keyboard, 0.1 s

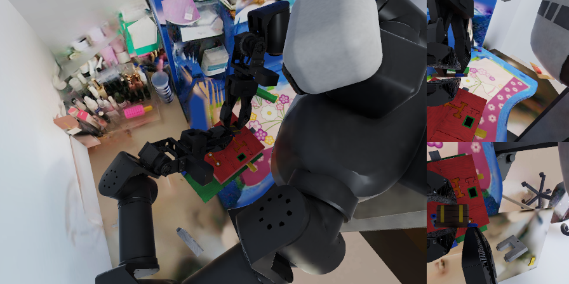R 61 784 334, -14 75 -64, -89 -38 -25, 37. L 50 759 299, 76 49 43, -13 76 -64, 12. Camera 1000, 0 94 34, 100 0 0

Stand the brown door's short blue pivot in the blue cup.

R> r1 s1 x37 L> a3 r3 s2 x1
